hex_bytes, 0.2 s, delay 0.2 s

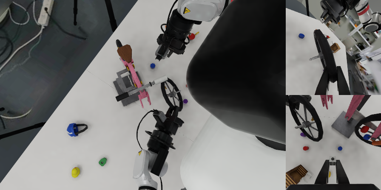R 106 760 310, -21 91 -37, -87 -1 49, 15. L 136 794 69, 36 9 93, 67 -72 -19, 16. Camera 928, 0 99 16, 100 0 0

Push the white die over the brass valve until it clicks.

8A769E8CB7AE938BA6FFF800800800800800800FFF
